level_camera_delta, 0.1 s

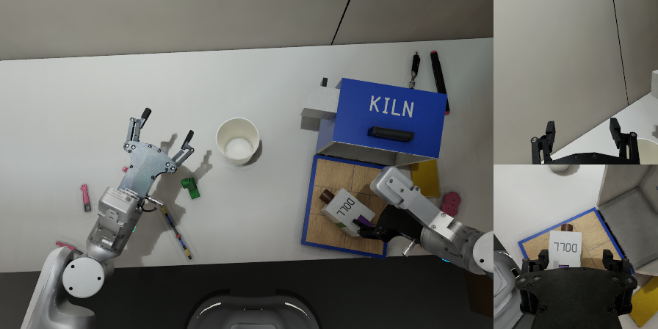R 225 718 59, -40 84 36, 60 -6 80, 70. L -137 612 182, 44 -5 90, 88 20 -42, 70. Camera 866, -1 98 19, 100 1 0

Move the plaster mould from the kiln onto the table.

R496549485493504500501 L500500500
